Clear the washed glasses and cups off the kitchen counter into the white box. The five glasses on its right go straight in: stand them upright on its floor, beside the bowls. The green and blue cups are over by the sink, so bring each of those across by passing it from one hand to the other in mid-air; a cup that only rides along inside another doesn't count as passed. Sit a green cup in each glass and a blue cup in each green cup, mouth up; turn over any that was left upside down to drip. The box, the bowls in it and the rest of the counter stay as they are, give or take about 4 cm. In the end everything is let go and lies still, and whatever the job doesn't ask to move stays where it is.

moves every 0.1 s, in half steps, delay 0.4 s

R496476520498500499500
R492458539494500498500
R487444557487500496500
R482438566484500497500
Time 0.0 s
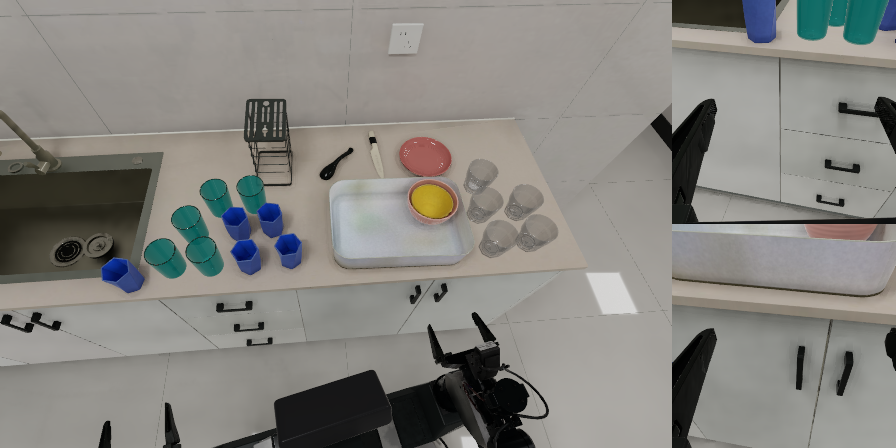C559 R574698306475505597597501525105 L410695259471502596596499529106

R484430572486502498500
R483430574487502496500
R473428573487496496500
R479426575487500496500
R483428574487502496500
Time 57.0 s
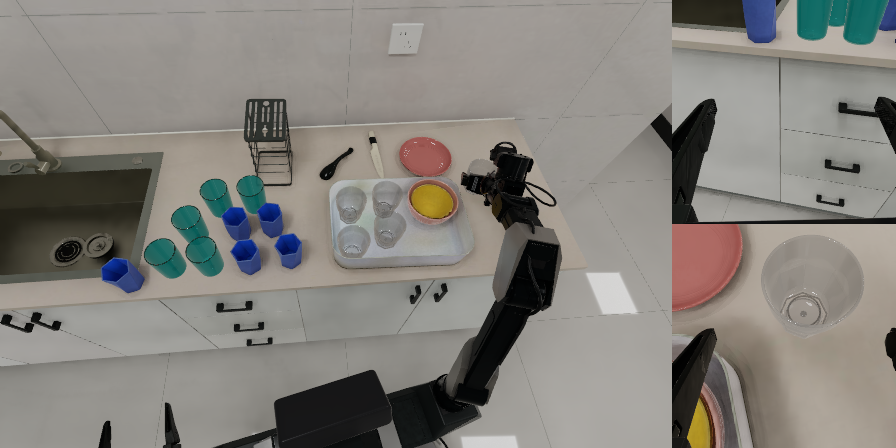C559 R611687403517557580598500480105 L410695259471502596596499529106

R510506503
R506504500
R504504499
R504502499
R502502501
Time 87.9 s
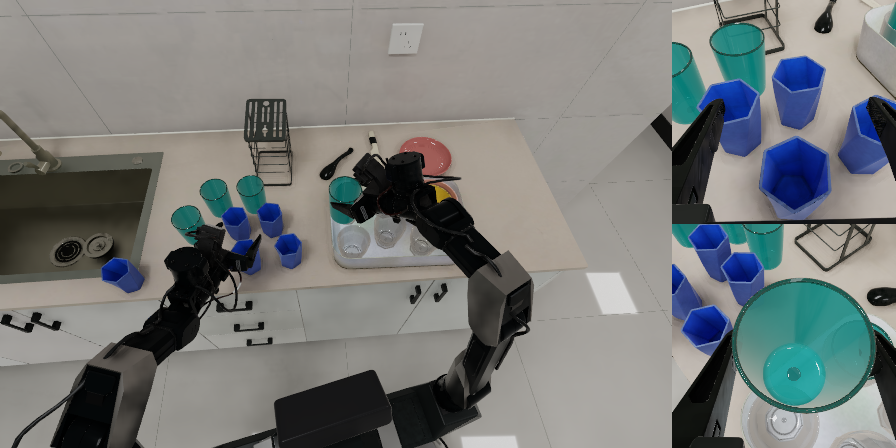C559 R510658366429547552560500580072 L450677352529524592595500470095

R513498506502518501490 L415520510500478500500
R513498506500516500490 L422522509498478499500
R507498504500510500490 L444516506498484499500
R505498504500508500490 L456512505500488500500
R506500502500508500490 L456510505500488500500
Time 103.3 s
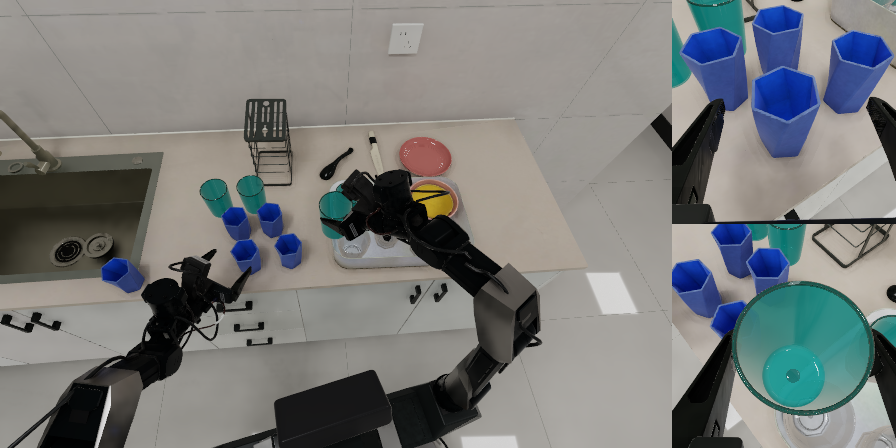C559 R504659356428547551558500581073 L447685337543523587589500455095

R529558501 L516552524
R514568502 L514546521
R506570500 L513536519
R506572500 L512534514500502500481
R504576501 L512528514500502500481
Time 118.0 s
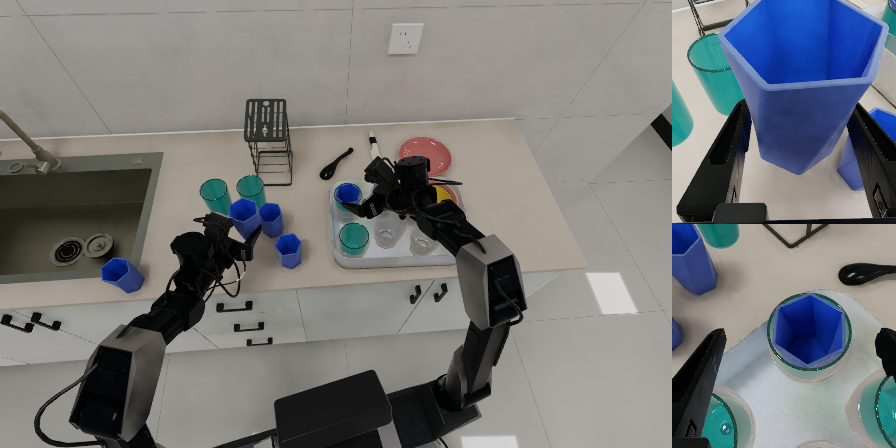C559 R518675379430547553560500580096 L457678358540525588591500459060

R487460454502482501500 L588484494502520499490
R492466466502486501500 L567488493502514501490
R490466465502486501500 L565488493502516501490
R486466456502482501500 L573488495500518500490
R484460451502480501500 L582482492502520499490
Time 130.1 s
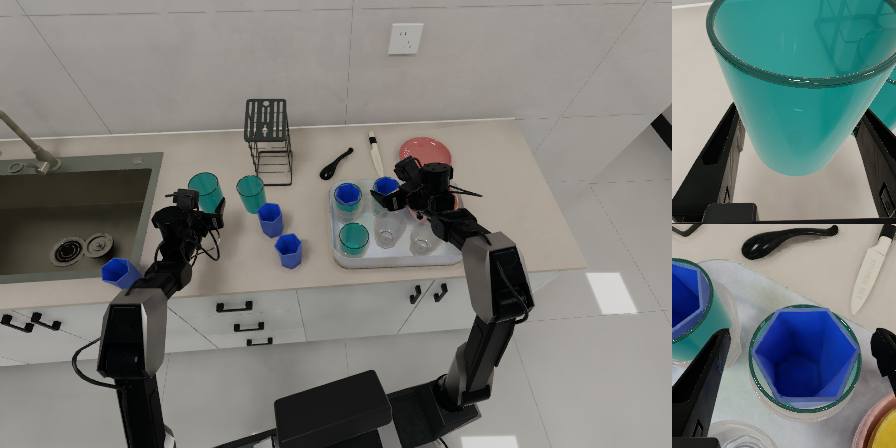C559 R540684393449545573582499557087 L425689384513525596599500487066

R503464497 L557482478500514500490
R496458486504492501513 L556488482502514501490
R487454473500484500513 L567492481500516500490
R487440469502484501507 L583488475500520500490
R493452481504492501500 L562486481502516501490
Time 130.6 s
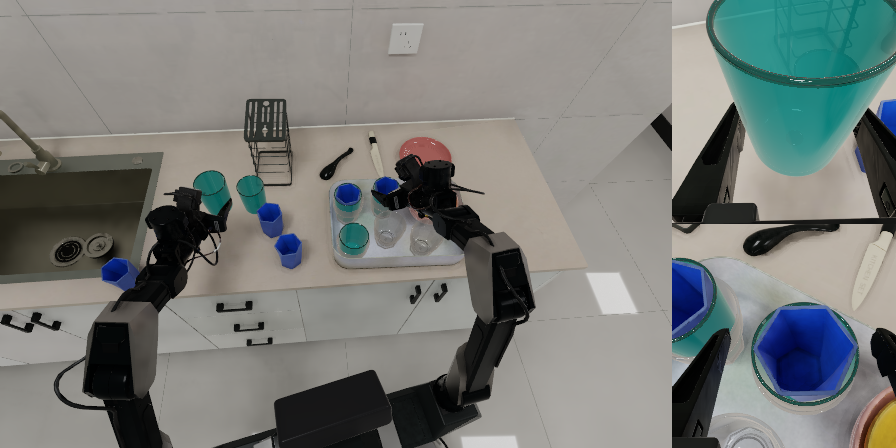C559 R541682392450547572582500557087 L435678376524525594597500475067

R485462474504488501500 L558488482502514501490
R471466460502480501500 L567492481500516500490
R466462454502478501500 L583492475500520500490
R476466470504486499500 L562492481501516498490
R473468466502486499500 L558490482501514498490
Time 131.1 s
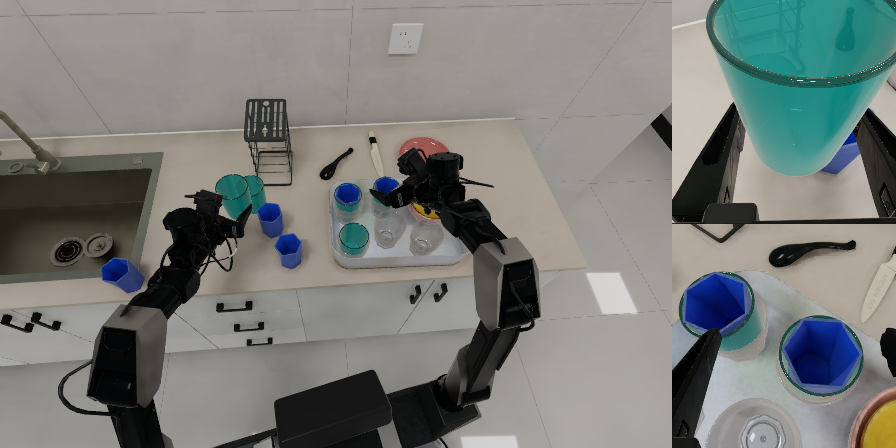C559 R538673387442547567576500565099 L448677372534525591594500465067

R465470456500480500500 L567488479502516501490
R459462450502476501500 L583484475502520501490
R475470467504486501500 L562486481502514499490
R475470467502486501500 L557488484502514499490
R467470456500480500500 L569490481501516498490
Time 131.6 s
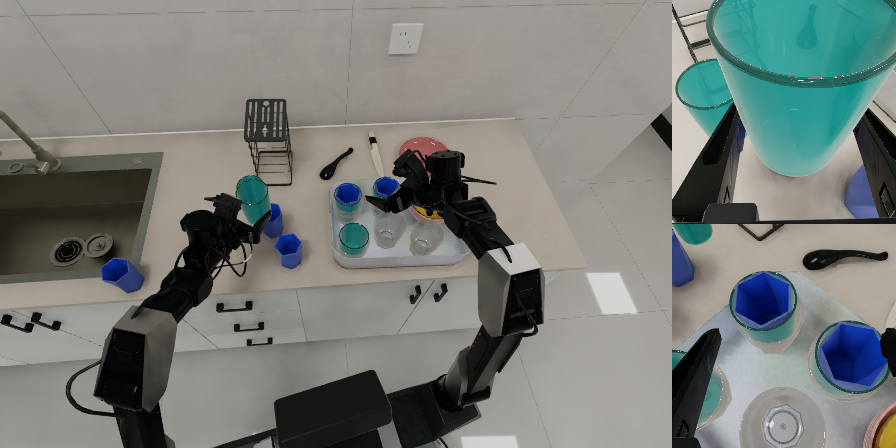C559 R533668379434548558566500575099 L461677368544526586589500455067

R459462450502476501500 L583488475500520500490
R473474466502486501500 L562490481502514501490
R472474468504486501500 L558490482502514499490
R467472456502480501500 L567488479501516498490
R463466451502478501500 L577488475501518498490
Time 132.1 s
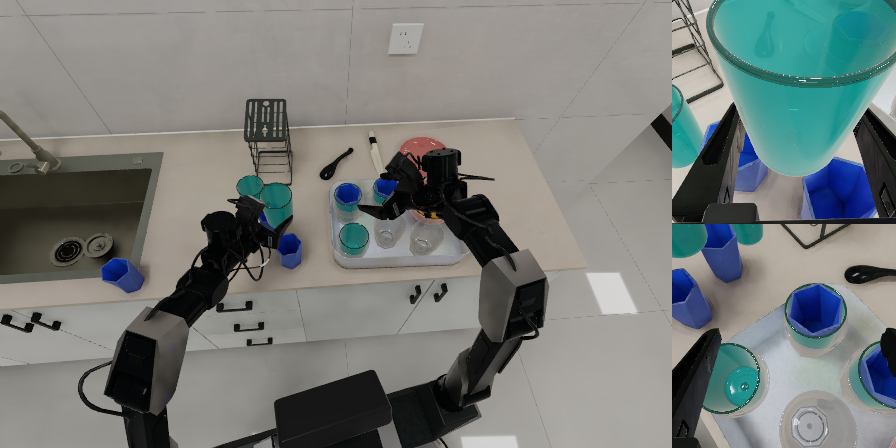C559 R526662369425547546553500585099 L476675364554526580583500445067

R475474467502484501500 L560488481502516499490
R479478475502486501500 L548492486502512501490
R479484475500488500500 L544492486500510500490
R478486476500488500500 L545492484501510498490
R481488480500490500500 L538490486502510499490
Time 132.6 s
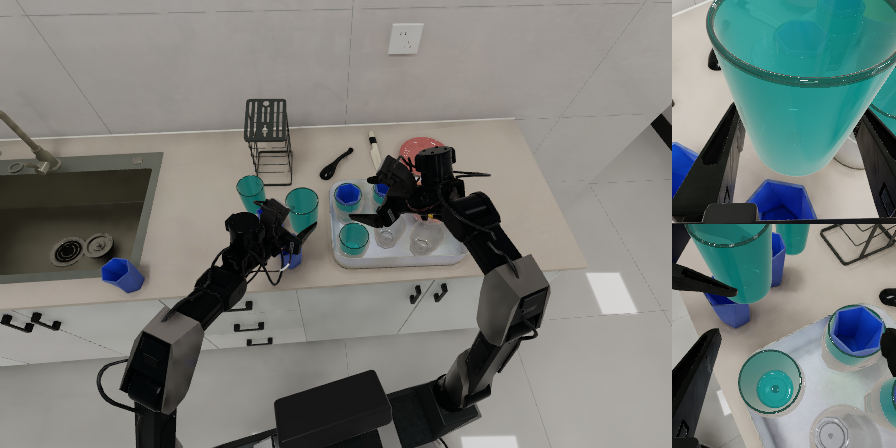C559 R519655360419547536540499592099 L490673360563526574576500435067

R486490485500492500500 L531492489502508501490
R486492485500494500500 L526492491500506500490
R487492488500494500500 L526492491501506498490
R490492486500494500500 L524492491502506499490
R489494488500494500500 L524494491502506501490
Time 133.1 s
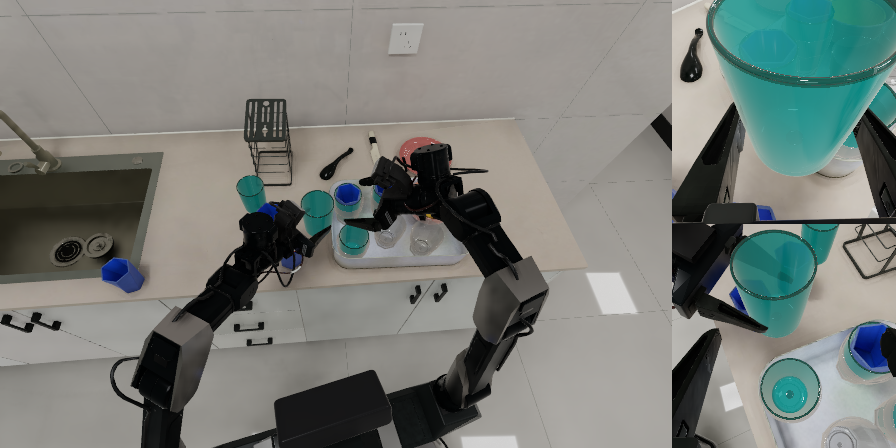C559 R515652355416546529532499595099 L498673358567526570572500431067

R490494486500494500500 L524494491501506498490
R490496491 L517492493501506498490
R495498494 L512494493
R497498497 L508494494
R497500497 L508494494
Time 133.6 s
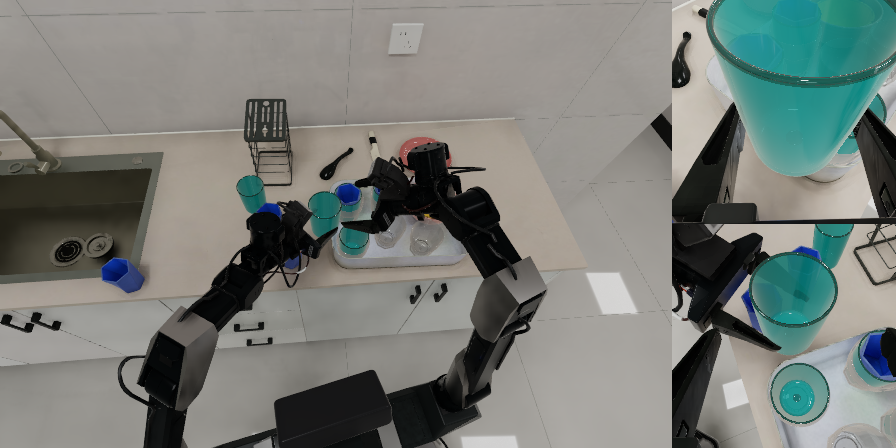C559 R513650353415546525528500596099 L502673357569526568570500429067

R497500497 L508496494
R497500497 L508494494
L506496495
L502496499
hold
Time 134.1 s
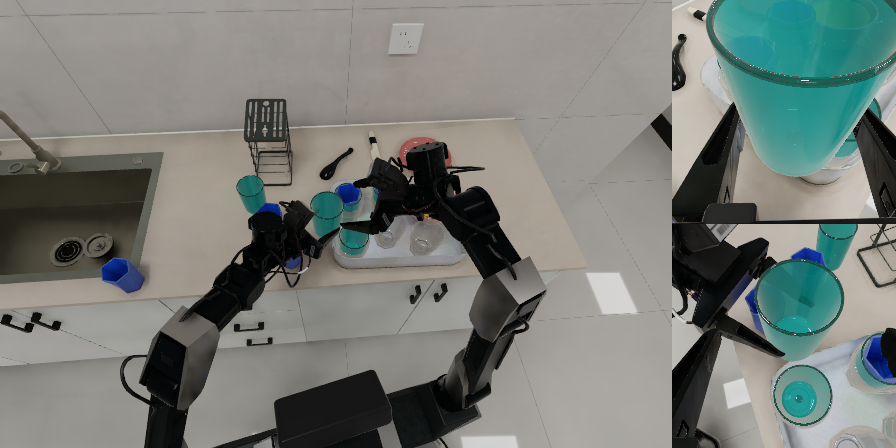C559 R513650352415546525527500596099 L503672357570526567569500428067

hold
hold
hold
R477514508
R454528515
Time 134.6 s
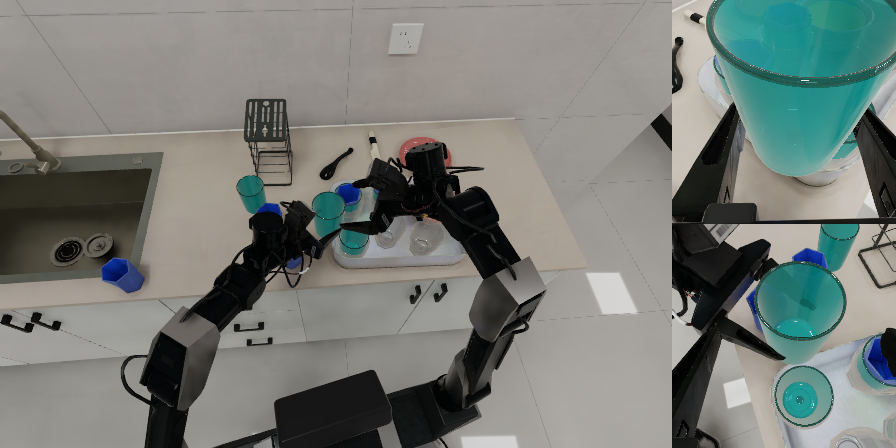C559 R512650352415546524527499596099 L504672356571525566569500427067

R443542516
R447550517
R463544512498498499489
R475538505498498499489
R489522503498500499460
R496510501498502499460
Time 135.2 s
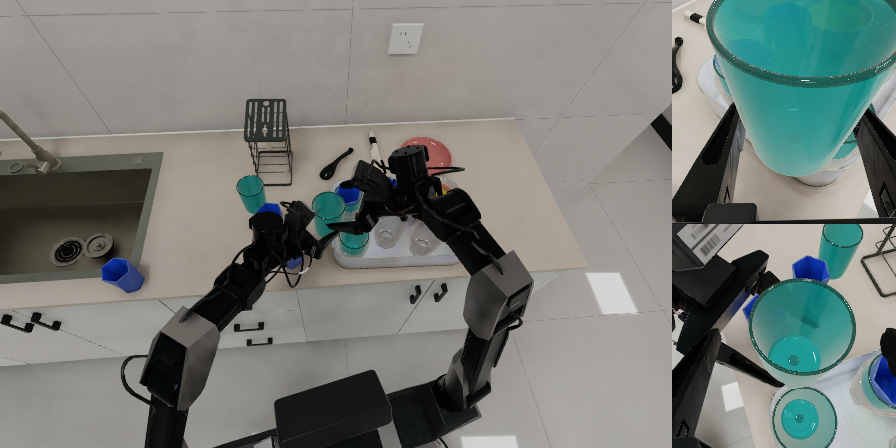C559 R504654354414546524527499596099 L504672356571525566568500427067

R498502501500502500460
R496500499500500500460
R496498499499500502460
R496500499499500502460
R496500499 L500498500502500501530
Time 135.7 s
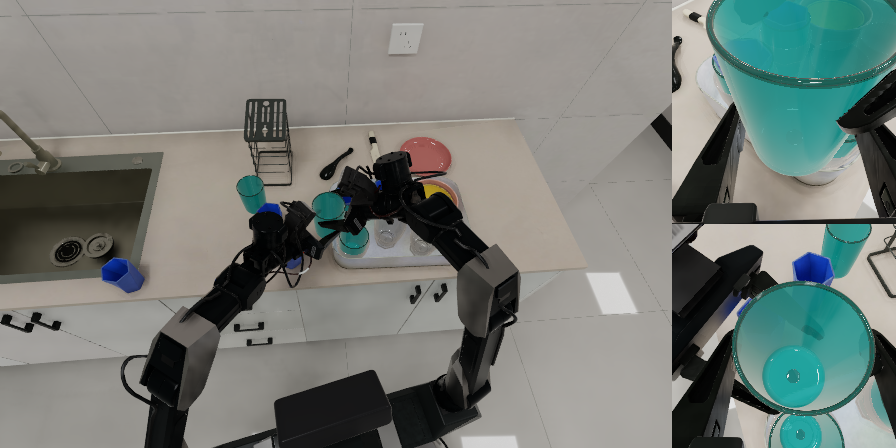C559 R500660356415547524527499596072 L504672356571526566568499427067

L502498499502500501530
L502500499500500500524
R503498503 L500506500498500501506
R503498503 L498506501
hold
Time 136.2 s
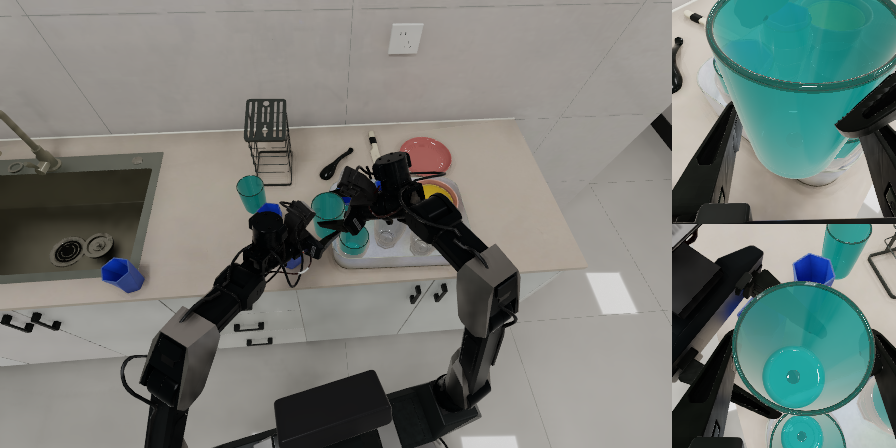C559 R499661356414546524526500596072 L504671356571525566568500427080

L498504499
L486500490
L475496480
R513490512500506500490 L460492467500496500500
R526480523501514498490 L449488463502492499500
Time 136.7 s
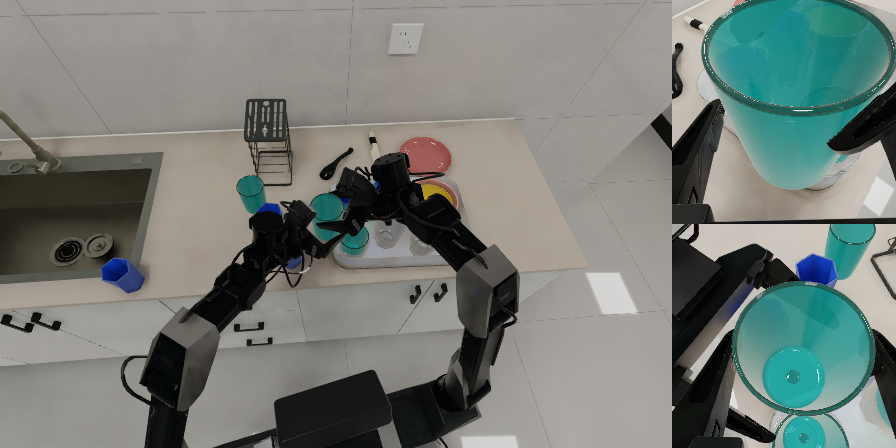C559 R499661355414546523526500597072 L504670356571524566568500427095

R528480523500528500490 L438502462500482500500
R525484520500536500490 L433516467500474500500
R523486507502536501490 L436534470498474501500
R521484500504536501490 L437544474498476501500
R517488493504532501490 L441544482498478499500
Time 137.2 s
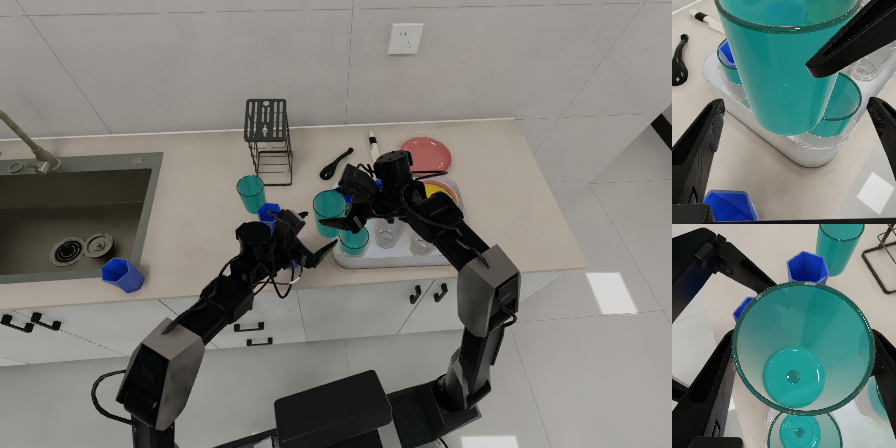C559 R501659358417547529533500594072 L497669349569524569571500429095

R516490490502526501490 L450542487498480499500
R513494491502520501490 L459536491499482502500
R506494494501512502490 L476522495499490502500
R505496491501510502490 L480516496500492500500
R504496493500510500490 L478514497500490500500
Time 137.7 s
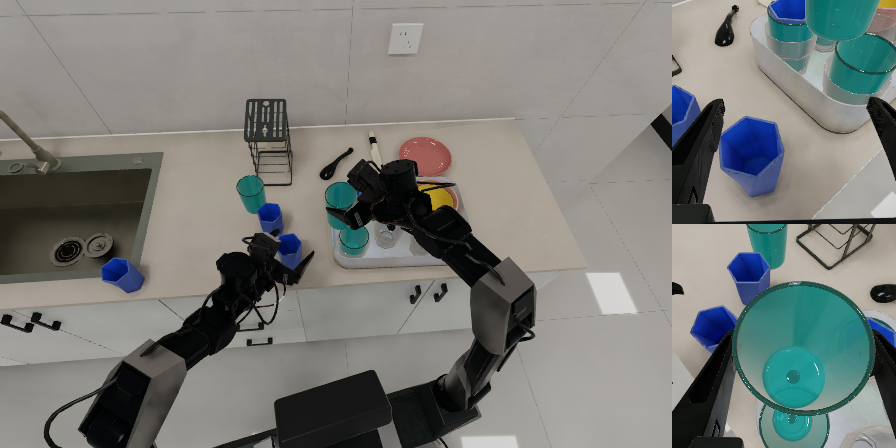C559 R508658362431547555563500578072 L483676343553524581584500445095

R505496491500510500490 L476516497500490500500
R504496493502508501490 L480512496500492500500
R502496492502506501490 L482512497500494500500
R502496494500506500490 L484512497500494500500
R504496495500508500490 L484512499498492499500
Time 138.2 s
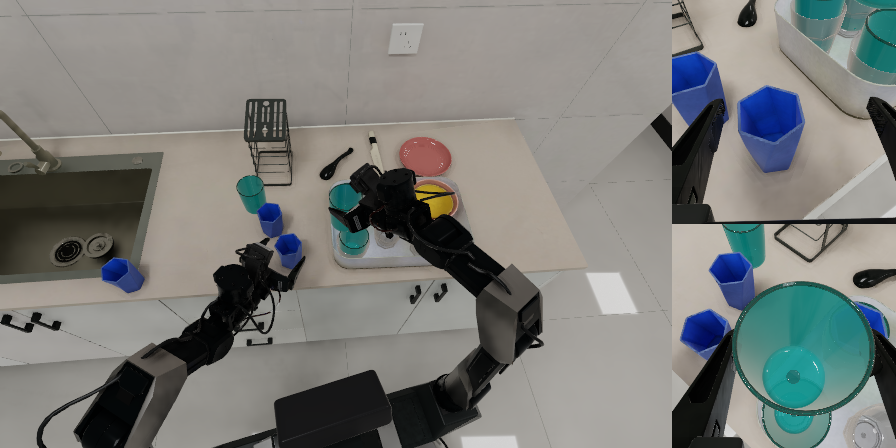C559 R510658362439547564572500569072 L478682342546524586588501453095

R504498493500508500490 L484512499498492499500
R500496492 L488506498
R500496494 L492504500
R499498496 L494500500
R501498496 L495500503
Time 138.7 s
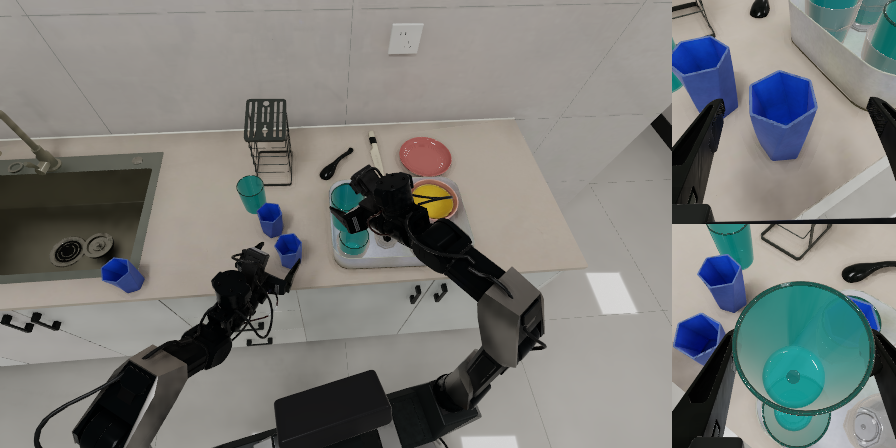C559 R511658361444547568577499564072 L475684341541525588590501457095

R501496496 L495500503
R501496498 L495500503
L496500501
hold
hold
hold
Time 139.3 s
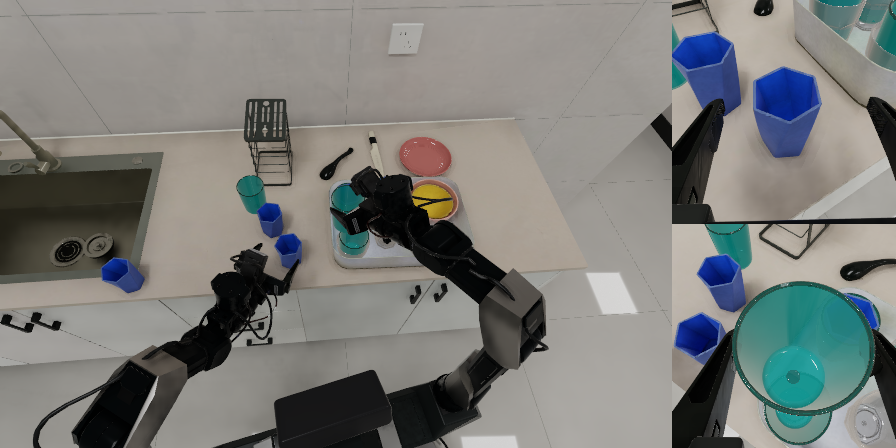C559 R512658361445547569578499563072 L474685341540525588591500458095

R525502508 L504524514
R550504513 L509546526
R575504523 L512572535
R580502525 L514580536
R569502521 L513564531
R569502521 L513550525
R572502524 L512540522
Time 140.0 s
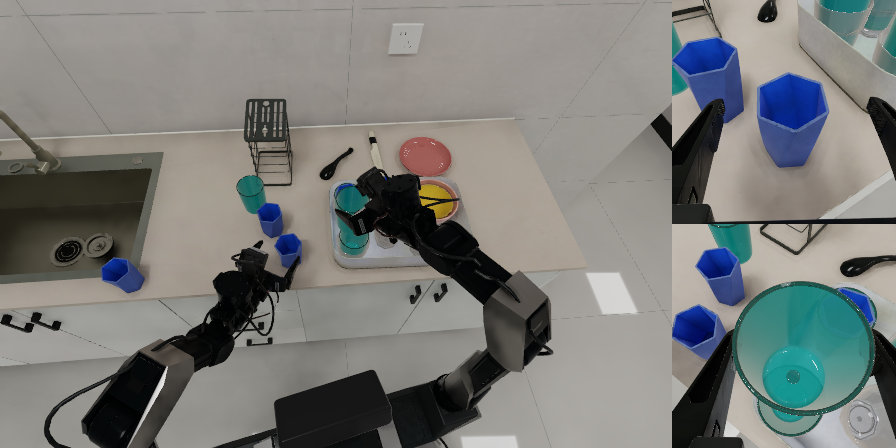C559 R516659361443548567576500565072 L474688345539522589591500459095

R570504524 L511530520
R561526521 L510526516502502501480
R554548516 L509526513502502501480
R544548514 L507520511500502500489
R527556508 L505510506500502500460
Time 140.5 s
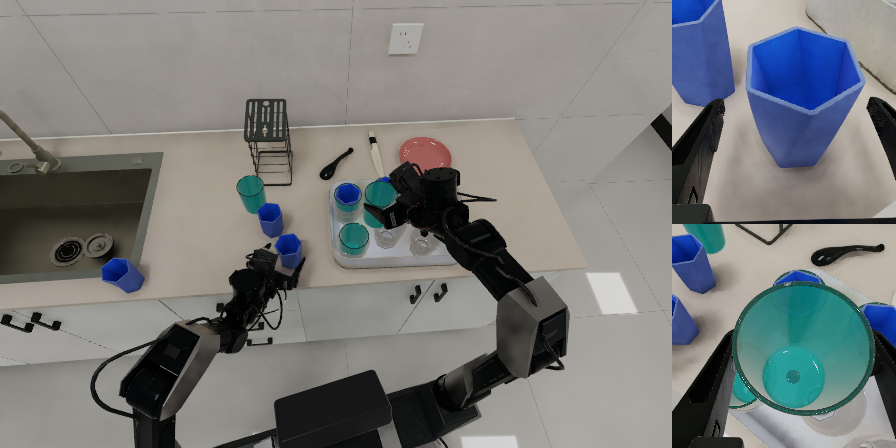C559 R532660366443547567576500565072 L476702351539525589592500460095

R511562504 L503502503500502500460
R506568500 L504500501501502498460
R506570500 L504500501500502500460
R504574501 L504498501502502501460
R504558499 L504498501502502501460
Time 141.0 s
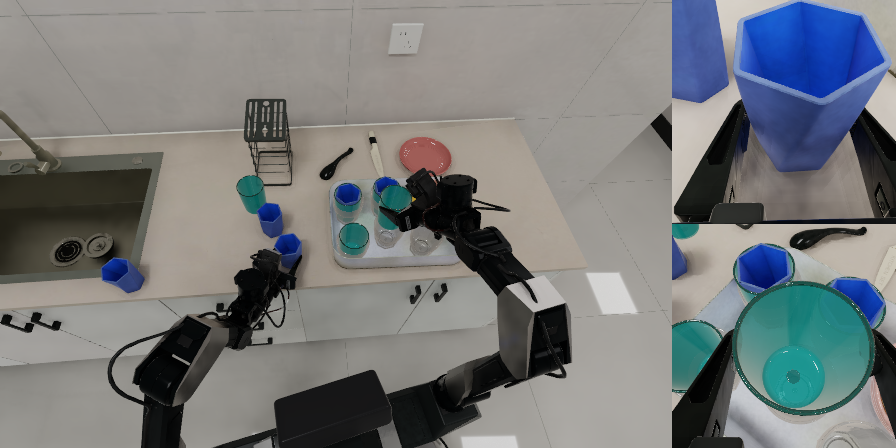C559 R540670369444546569577499564072 L477707353539525589592500460060

R504550501 L504484501
R503546503 L502470501
R504546501 L508456500
R504542501 L514444502502504499490
R503524503498500501517 L524442503502512499490
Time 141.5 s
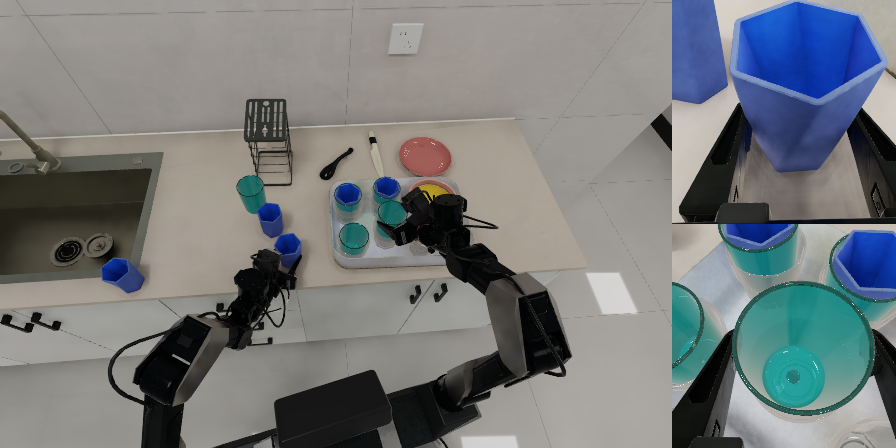C559 R541683368444546569577499563072 L478707353539525588591500459059

R503514503498500501517 L531442501502520499490
R503508503500500500514 L533446502502522499490
R504508501 L533448502502522499490
R507480496 L534450504502522501490
R509446490 L534452504502522501490
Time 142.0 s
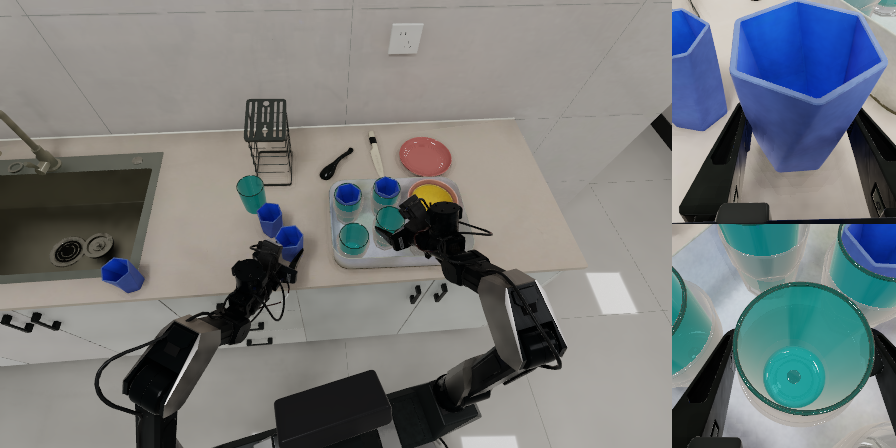C559 R540690368443546569577499564080 L480698354544525586589500454059

R490424484502492501513 L530456505502518499490
R473416479506484502513 L525466506502514499490
R463426476504480501507 L524472505500514500490
R474452484504486501500 L516486503499508502490
R467456484504486501500 L516482503502508501490
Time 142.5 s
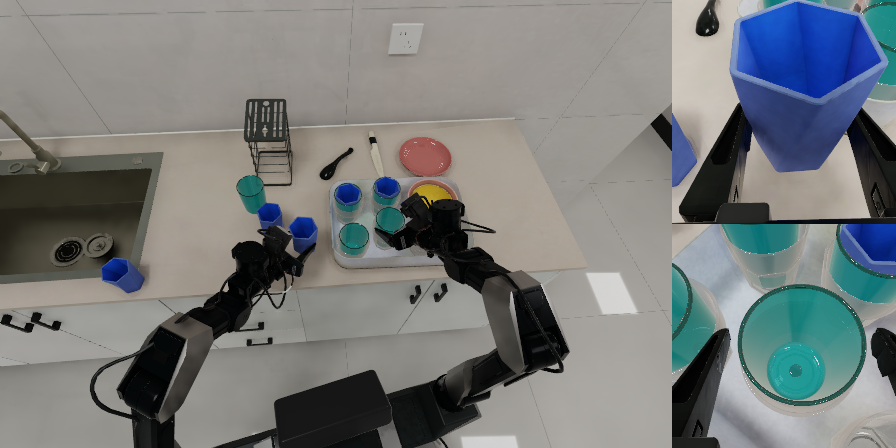C559 R541686367443548567577501564090 L489687354561525575578500437059

R455458476500482500500 L523480501500512500490
R442446472502478501500 L527474502500514500490
R458462481504484501500 L518480501502510501490
R458466481502484501500 L519480500502510501490
R451464475501480498500 L525480499500514500490
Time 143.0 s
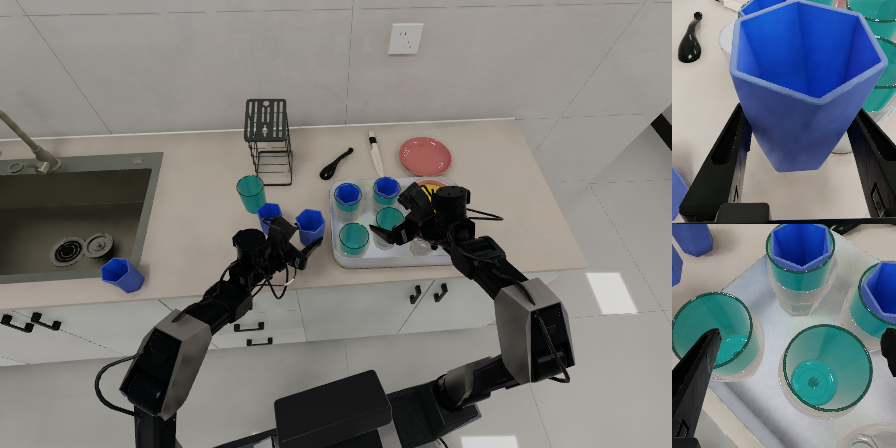C559 R535673362435547560568501573100 L494681355568524569571500430059

R443454474502478501500 L527476502500514500490
R458464481502484501500 L518482501500510500490
R465474485500488500500 L516484501502508501490
R469478486500488500500 L517486499502508501490
R469478486500488500500 L517486499501508498490
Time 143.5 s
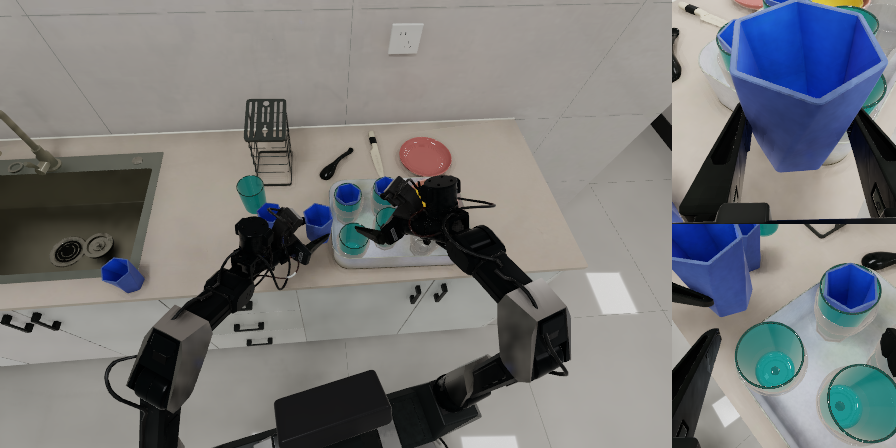C559 R524663356427546550556500583100 L499676355575525562564500423059

R474482488500490500500 L515490498500506500490
R478484491500492500500 L513492498500506500490
R481488492500492500500 L514492496
R483490493502494499500 L512494495
R485492493501494498500 L512494495500504500490
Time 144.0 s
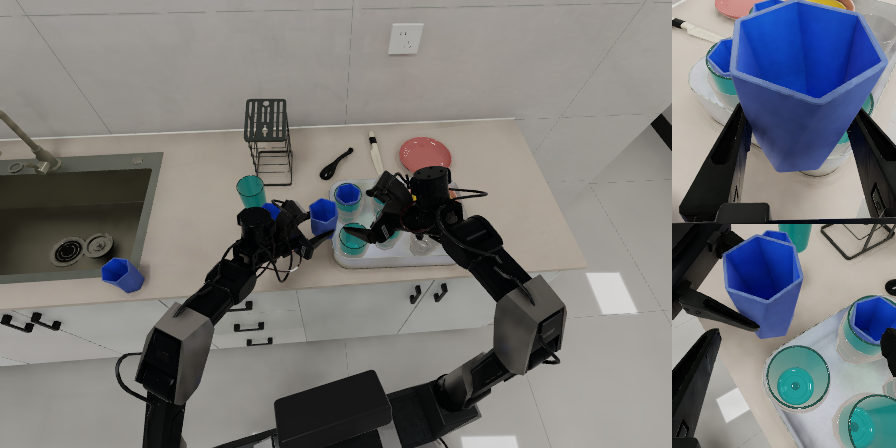C559 R517656353422546543548500588100 L501673356578524557559500419059

R485492493500494500500 L514496496500506500490
R485492495 L513494498
R489496495500496500500 L509496497
R493498496 L508498494
L508500494
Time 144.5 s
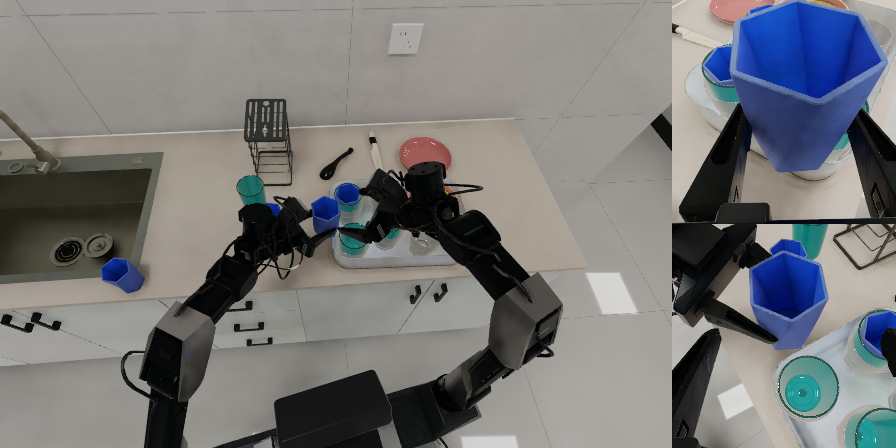C559 R513653351420546539544499590100 L503671356580524555557500418059

L508502494
L508502494
L506502495
hold
hold
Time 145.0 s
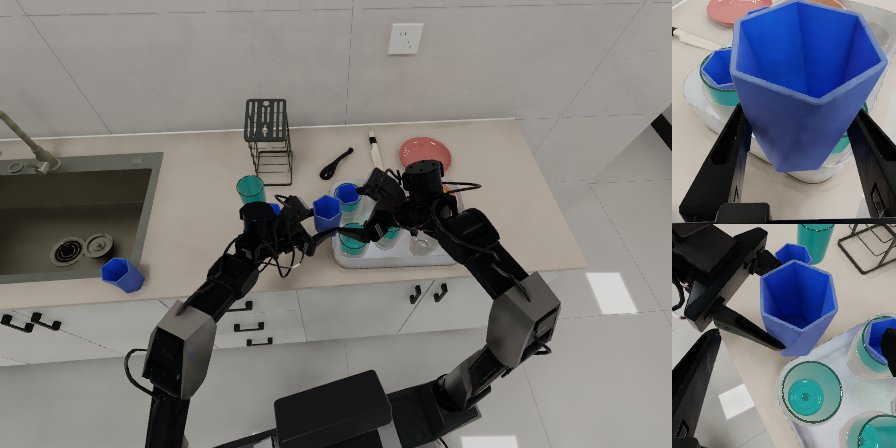C559 R512652350420546538543499590100 L503671356580524555556500417059

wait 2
R478514510
R456528520
R447542523
R449550522
R466544517499500498483
R478540510499500498483
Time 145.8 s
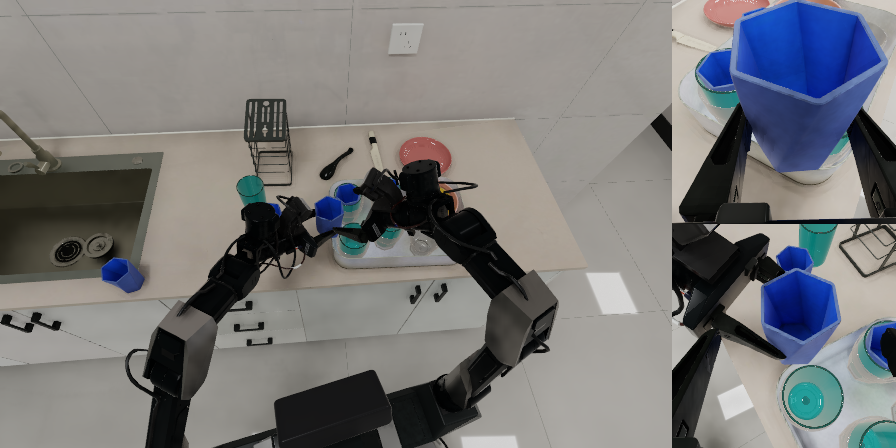C559 R509653351419545538542499591100 L504671356581524554556500417059

R490522505498500499460
R495510503500500500460
R499500502500500500460
R498500499500500500460
R498500499499500502460
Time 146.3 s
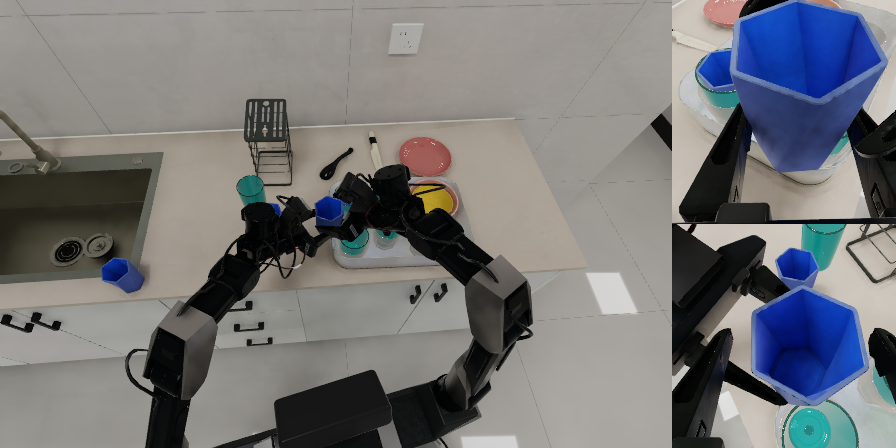C559 R500662355420546537541499591078 L504671356581524554556500417059

R496500501499500502460
L499498502500500500538
L499498502500500500538
L500498500502500501531
L500498500502500501511
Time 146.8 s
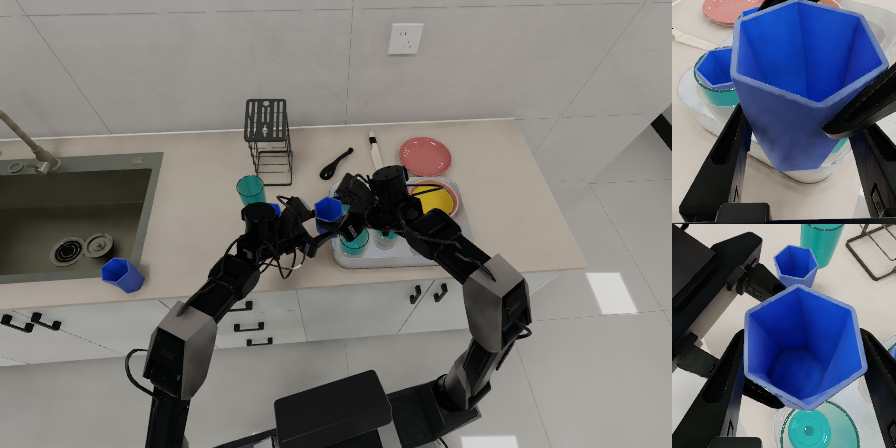C559 R500663356420547538542499591061 L504671355581524554556500417059

hold
hold
hold
L475494486
L451488470
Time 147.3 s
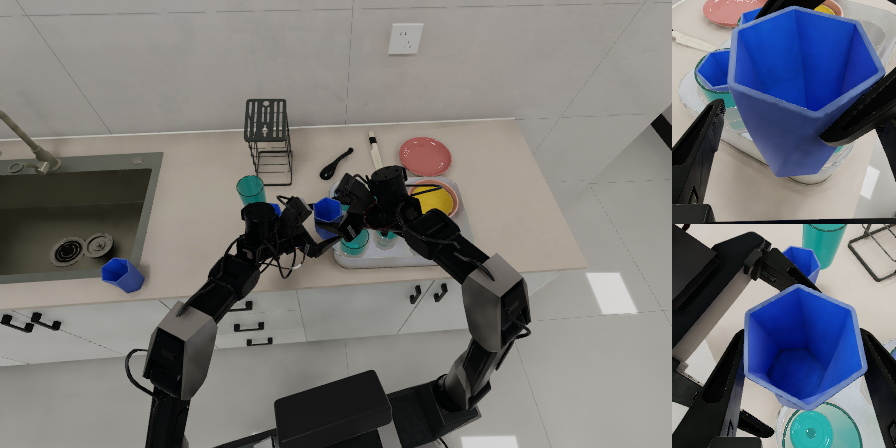C559 R500663356420547537542499591061 L504671355581524554555500417095

R507496504 L429488474500484500500
R512492508 L416492489500464500500
R516488509 L423512499498458499500
R519488512501504498490 L428524509498460499500
R519490514501510498490 L430534523498460499500
R517490512500512500490 L432538529498460501500
R517492507500512500490 L436538531499460502500
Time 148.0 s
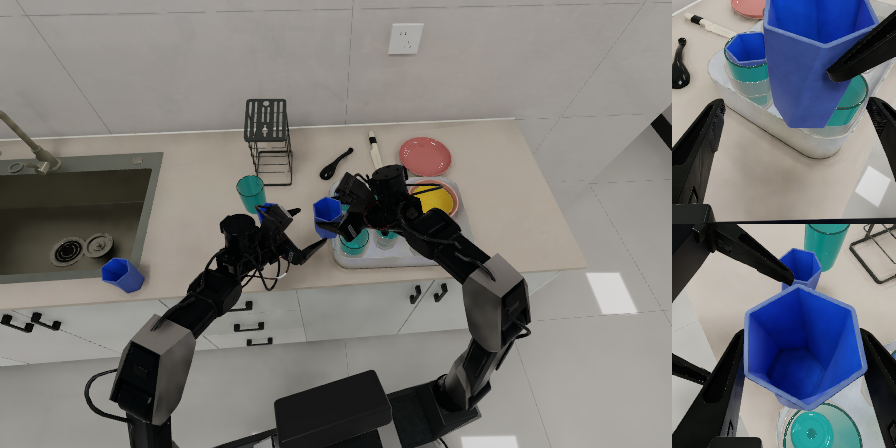C559 R500662355419546536541500591061 L492669351573524565566501425095

R520494504500514500490 L438536533500460500500
R514496496502512501490 L443536530498464499500
R505500489502510501490 L450534526498468499500
R502502488500508500490 L458528521498474499500
R497500489 L475518513498486499500
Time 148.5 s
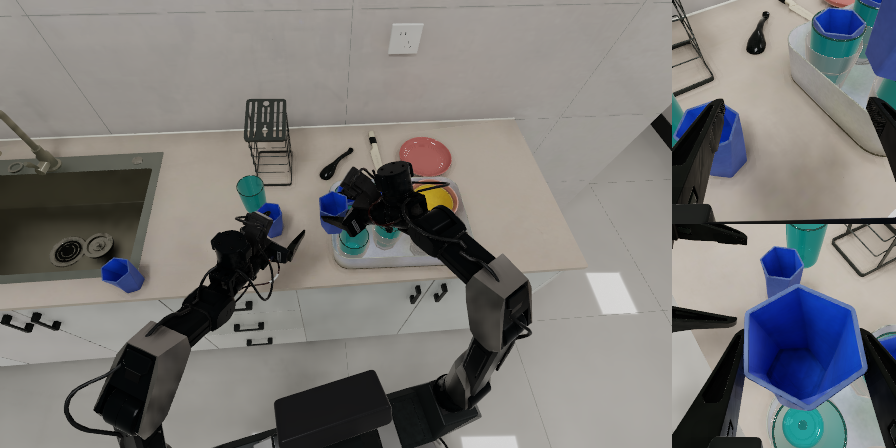C559 R503661358423547542548500588061 L477675357546523586588501453095

R497498491502502501490 L476514511499488502500
R498500493502504501490 L473512513500486500500
R499500491 L475512513500486500500
R498498493500502500490 L478514512500488500500
R497498495 L481512509500488500500
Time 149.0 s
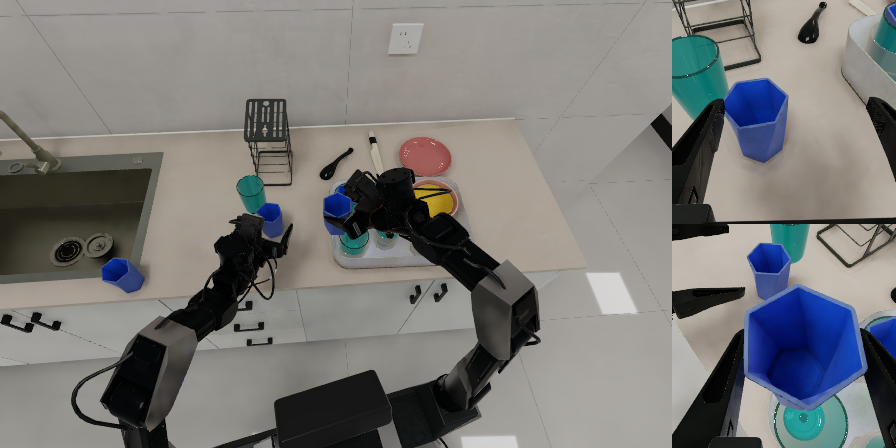C559 R505661358427547549555500583061 L468681362527524593596501472095

R498498493500502500490 L479510508498488499500
R500498494499504502490 L481510509498490499500
R498498493 L483510509500490500500
R499498496 L485506508500494500500
L491504503
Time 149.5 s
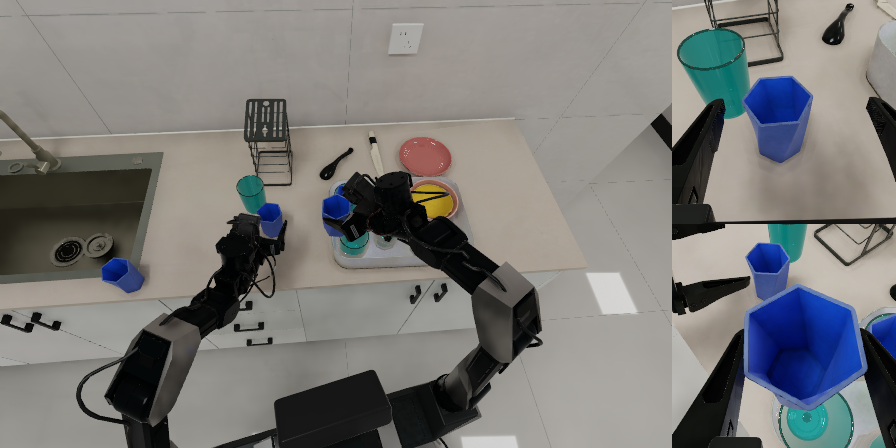C559 R505662357428547551557500582061 L464683364518523596598501481095

L491500503
L493500502
L493500502
L493500502
L495500503
